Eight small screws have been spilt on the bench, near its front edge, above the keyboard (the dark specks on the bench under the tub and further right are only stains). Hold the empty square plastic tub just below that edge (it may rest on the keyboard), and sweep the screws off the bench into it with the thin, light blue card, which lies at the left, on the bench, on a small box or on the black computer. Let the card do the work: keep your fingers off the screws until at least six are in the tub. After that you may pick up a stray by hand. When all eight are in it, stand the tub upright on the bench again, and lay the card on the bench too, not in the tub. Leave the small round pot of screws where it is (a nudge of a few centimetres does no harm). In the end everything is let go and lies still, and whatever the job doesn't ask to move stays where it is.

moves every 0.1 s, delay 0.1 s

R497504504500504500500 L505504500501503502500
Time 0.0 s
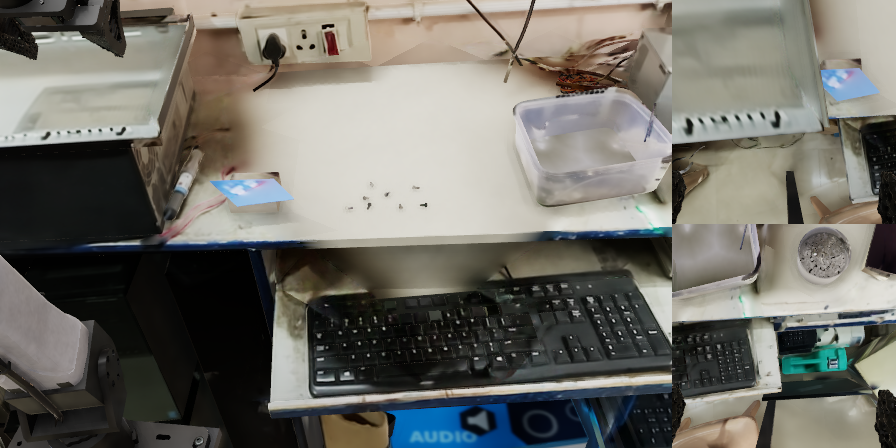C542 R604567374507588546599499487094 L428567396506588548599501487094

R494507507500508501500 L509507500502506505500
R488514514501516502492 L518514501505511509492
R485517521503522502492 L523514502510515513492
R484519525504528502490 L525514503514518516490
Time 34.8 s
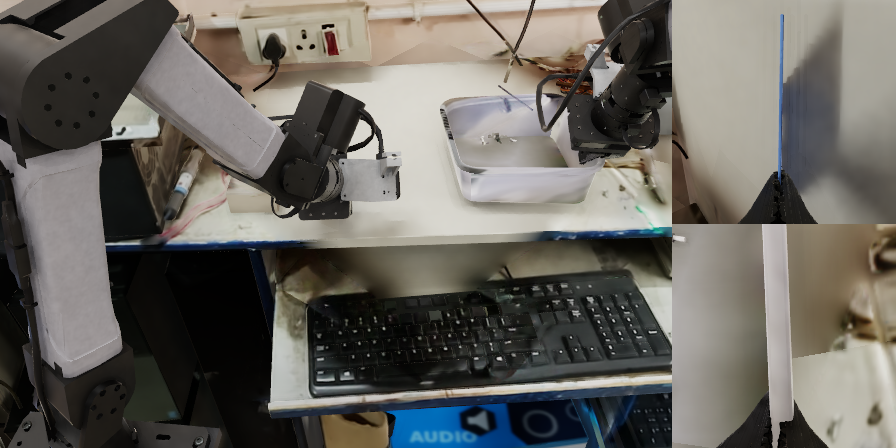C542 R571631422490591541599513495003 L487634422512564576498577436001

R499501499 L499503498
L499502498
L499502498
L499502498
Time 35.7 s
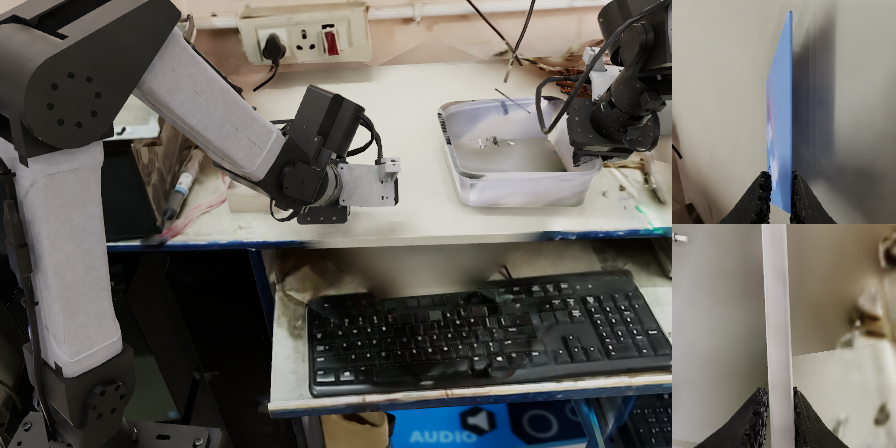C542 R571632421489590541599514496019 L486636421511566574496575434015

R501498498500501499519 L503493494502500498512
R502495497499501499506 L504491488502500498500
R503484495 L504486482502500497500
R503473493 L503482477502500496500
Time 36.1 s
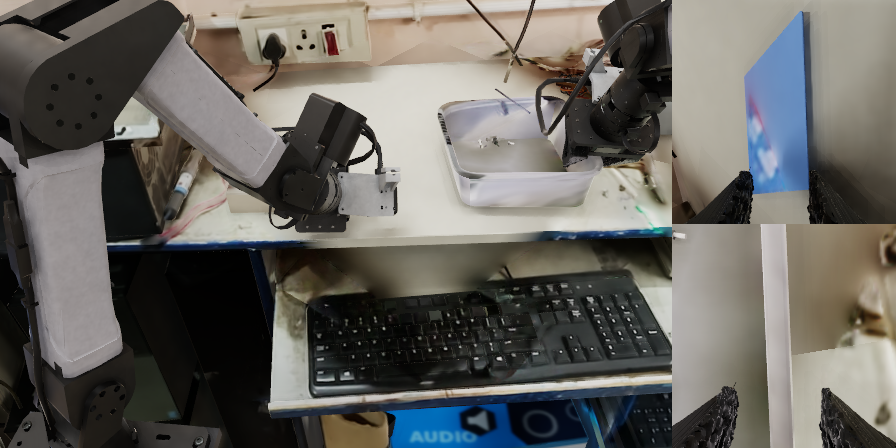C542 R571632421489591541599514496042 L486638418510567574493575434029

R504459489 L502467478502499496500
R504445488 L502453482503498495500
R503431486503500500500 L502440488504497494500
R502426482503500500500 L501436491504496494500
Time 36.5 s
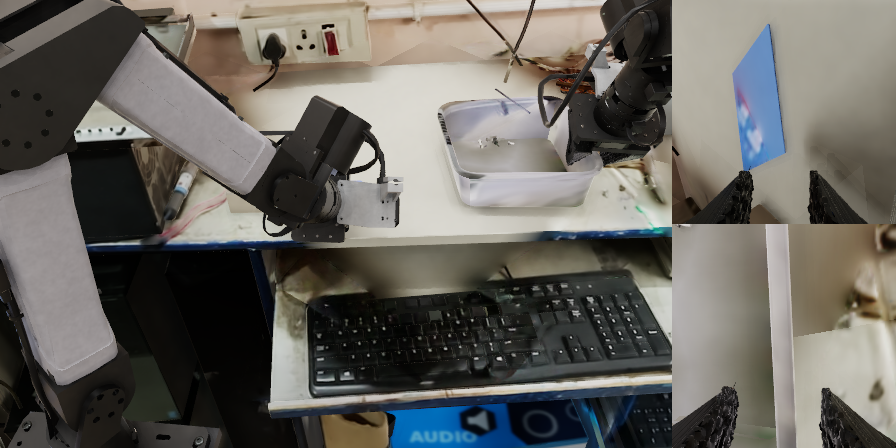C542 R571627419489592539599514496042 L486633410511568573490574433030

R502442481 L501450496503496495500
R502459483 L503462501503496495500
R502473484 L503472502503496495500
R502477486 L504474503503497494500
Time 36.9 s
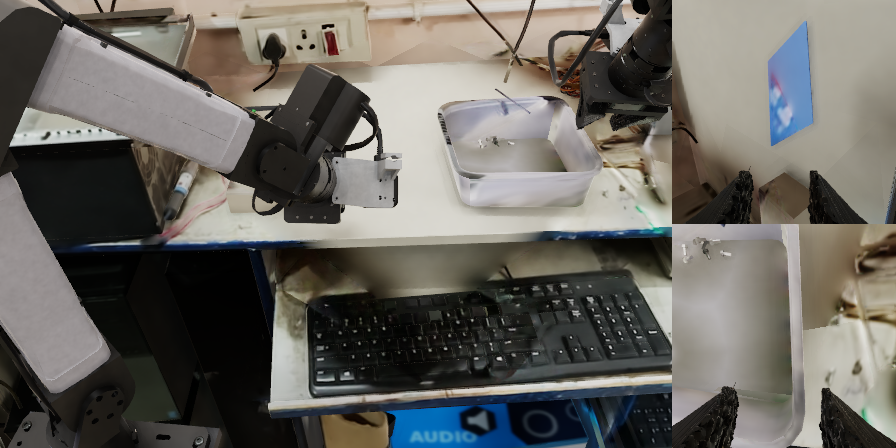C542 R571614416489590541599514496042 L485624407510568572490573432030

R501473488 L507470505505497493500
R501471491 L508467508506497491500
R501470494503500499500 L509466509507497491500
R501472495504500499500 L509467509507498491500
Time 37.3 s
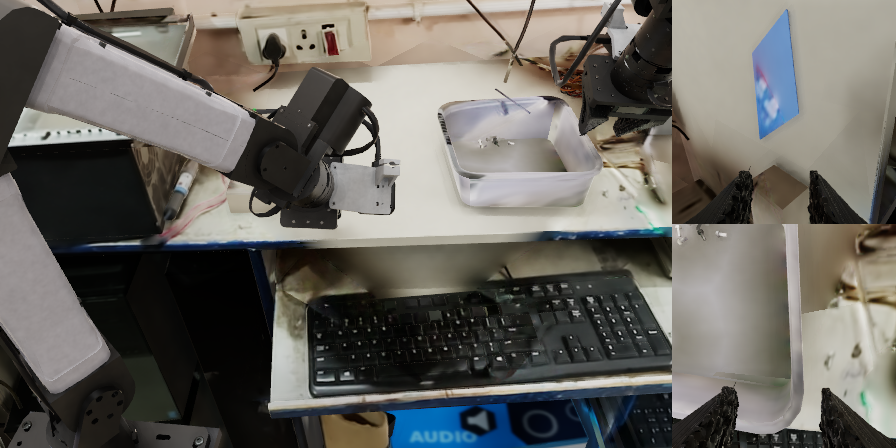C542 R571614414489592538599514496042 L484625405508570571489571431030

R501474496503500499500 L509468510507498491500
R502475496503500499500 L510468510507498491500
R502476496503501499500 L510469510507498491500
R502478497503501499500 L509473509506498491500
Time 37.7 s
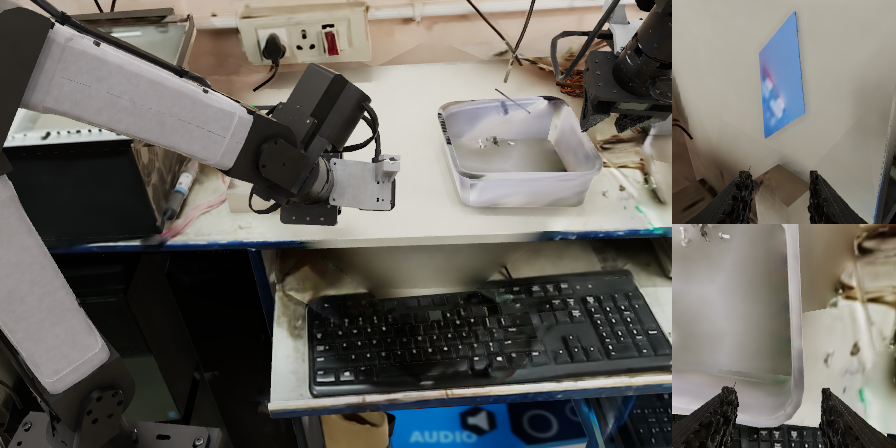C542 R571612413489592539599514496042 L484622406509569572490572432030

R502485498 L505483505504498494500
R502496498 L502494502502499497500
R502503499 L501498502
R502505499 L502499501
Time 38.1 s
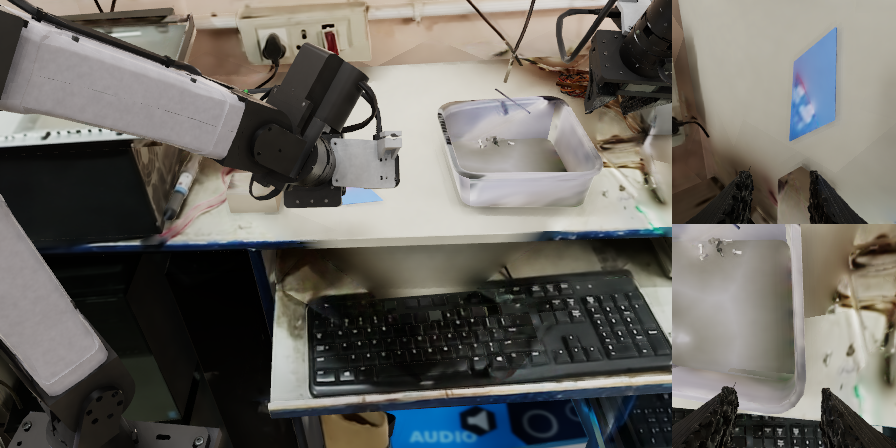C542 R571606413488590542599514497042 L486617407511566575495575434030

R502504500 L502499501
R501504501 L502499501
R501504501 L502499501
R501504501
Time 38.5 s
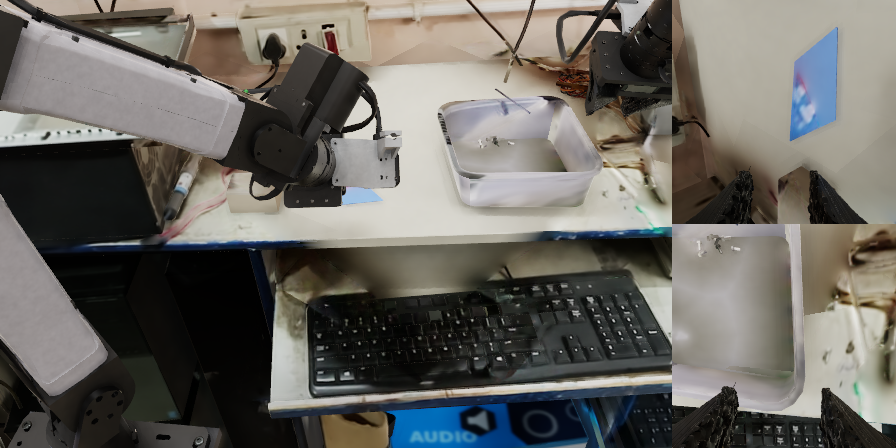C542 R571606413489590541599514496042 L486617408511565575496576435030

R501504501
R500503501
R500503501
R500503501
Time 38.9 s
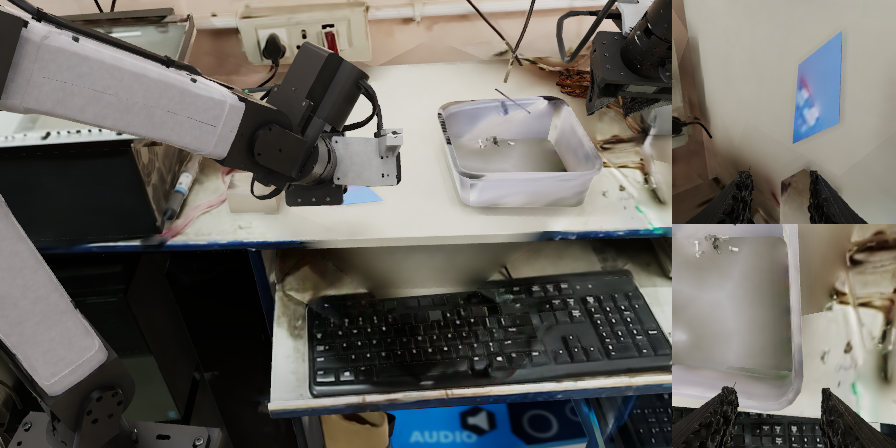C542 R571606413489591541599513496042 L486616408512565575496576435030

R500503501
R500503501
R500503501
R500503501
R500503501
R500503501
R500503501
R500502501
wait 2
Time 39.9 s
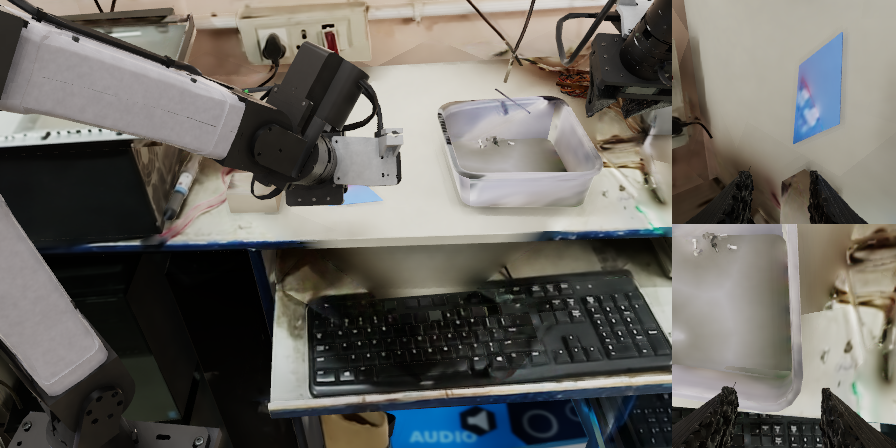C542 R571607413489591541599513496042 L486616408512565575497576435030

hold
hold
hold
hold
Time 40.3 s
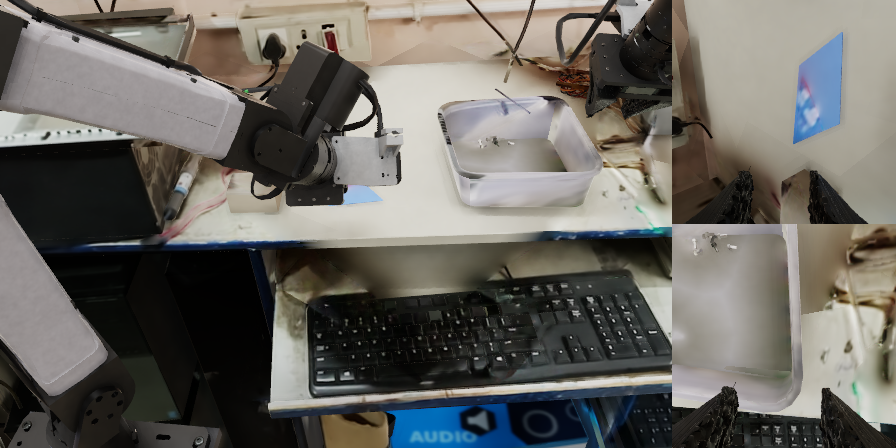C542 R571607413489591540599513496042 L486616408512565575497576435030

done
